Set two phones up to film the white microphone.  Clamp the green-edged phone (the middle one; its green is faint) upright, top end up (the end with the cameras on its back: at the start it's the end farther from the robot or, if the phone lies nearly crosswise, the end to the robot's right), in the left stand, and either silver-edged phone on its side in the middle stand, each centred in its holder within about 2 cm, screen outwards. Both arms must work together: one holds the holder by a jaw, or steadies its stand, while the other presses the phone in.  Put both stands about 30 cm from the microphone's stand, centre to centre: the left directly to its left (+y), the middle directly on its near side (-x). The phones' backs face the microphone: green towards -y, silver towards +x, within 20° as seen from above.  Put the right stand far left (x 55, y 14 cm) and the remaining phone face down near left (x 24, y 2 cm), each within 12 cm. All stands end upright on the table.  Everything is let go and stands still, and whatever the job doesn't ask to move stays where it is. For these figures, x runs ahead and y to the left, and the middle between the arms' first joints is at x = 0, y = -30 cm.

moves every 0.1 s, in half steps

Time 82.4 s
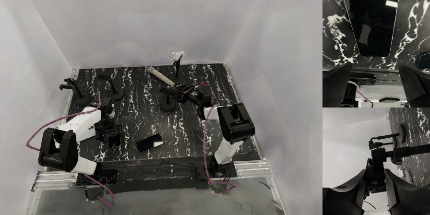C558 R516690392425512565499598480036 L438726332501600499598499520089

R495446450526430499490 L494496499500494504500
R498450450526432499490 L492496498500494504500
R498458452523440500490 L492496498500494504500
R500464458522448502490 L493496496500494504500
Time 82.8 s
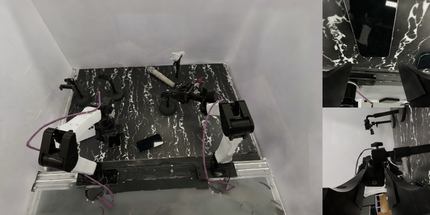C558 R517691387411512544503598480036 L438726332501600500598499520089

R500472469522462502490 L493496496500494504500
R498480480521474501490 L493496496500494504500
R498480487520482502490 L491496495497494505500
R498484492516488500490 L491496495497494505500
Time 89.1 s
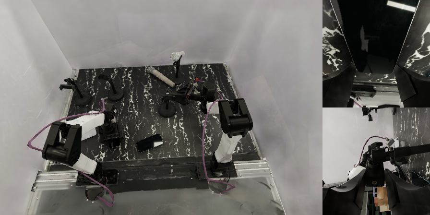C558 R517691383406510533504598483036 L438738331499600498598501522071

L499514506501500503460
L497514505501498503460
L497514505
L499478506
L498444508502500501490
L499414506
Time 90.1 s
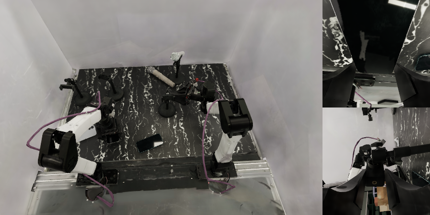C558 R517691383406509533504598483036 L438726333500600501598500522071

L497492493
L498492499
L497492501
L497492501
L499492502
L499492502
L499492502
L499492502
L499492502
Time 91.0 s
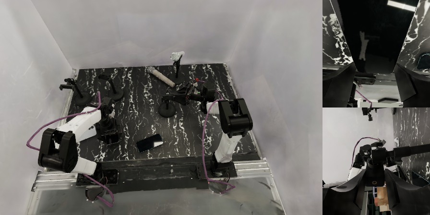C558 R517691383406509533504598483036 L438726332500600499598501522071

L498492503
L500492504
L500494507
L499494509
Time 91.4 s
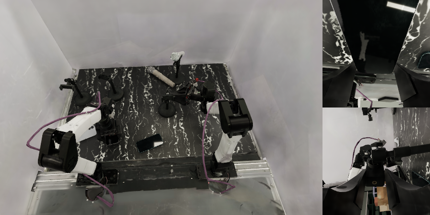C558 R517691383406509533504598483036 L438726331499600498598501522071

L501494510
L501494510
L524488519520500498490
L548480529536500494490
L572474536552502491490
L581472539561500488490
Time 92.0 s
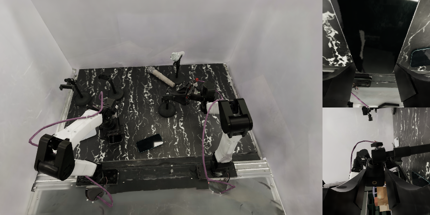C558 R517691383406509533504598483036 L445722333501599512598496518071

L580478541562496486490
L577480546560494485490
L580476553563492484490
L585470560566492484490
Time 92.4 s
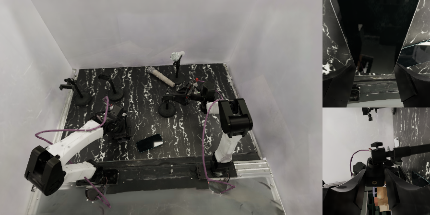C558 R517691383406509533504598483036 L456720335507593535599488512071

L591472562565492485490
L595476564564492487490
L595470567561492488490
L596464569559492487490
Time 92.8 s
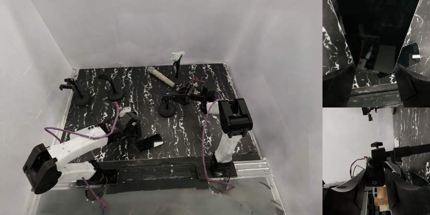C558 R517691383406509533504598483036 L469718339512582556598483504071

L585462568555490486490
L585454568556492489490
L593444567557496490490
L592440565556498489490
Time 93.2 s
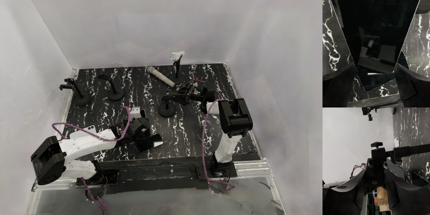C558 R517691383406509533504598483036 L480717343512572569599485499071

L601430565556498489490
L606422568558498488490
L607422567557500490490
L607424562557500490490
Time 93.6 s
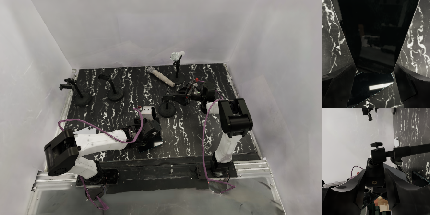C558 R517691383406509533504598483036 L493714348515558580599486492071

L605424558555498491490
L606422557555498491490
L609420556555498491490
L606420552555498491490
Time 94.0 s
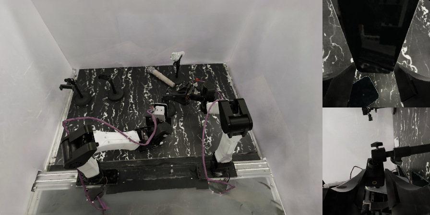C558 R517691383406509532504598483036 L507711353517543589599492485071

L599420548553496490490
L594420549550496490490
L586422547547496488490
L564426541539496486490
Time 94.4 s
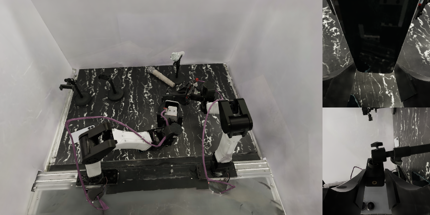C558 R517691383406509532504598483036 L520708359518528594598498481071

L543436545530498485490
L528442547524498484490
L523446551519500484490
L521454543515500483490
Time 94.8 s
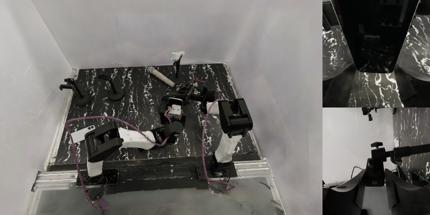C558 R517691383406509532504598483036 L523705363519521596598499481071

L514460539512500484490
L514464532512500484490
L515466530510502483490
L511468532509502485490
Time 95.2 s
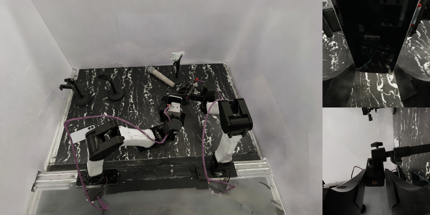C558 R517691383406509532504598483036 L522705366519520596598500481071

L510468530509500485490
L510466518509500485490
L510464506509498485490
L512466503508498484490
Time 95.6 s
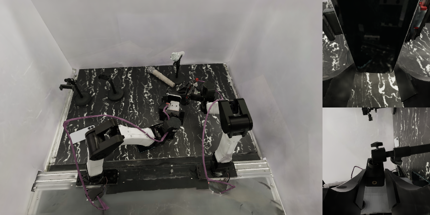C558 R517691383406509532504598483036 L521705368519520596598499481071

L511466504508498484490
L510466506509498485490
L510466506509498485490
L510466506509498485490
L510466506508498484490
L510466506508498484490
L510466506508498484490
L510466506509498485490
L509466505509498485490
L509466505509498485490
L509468505508498486490
L509470505508498486490
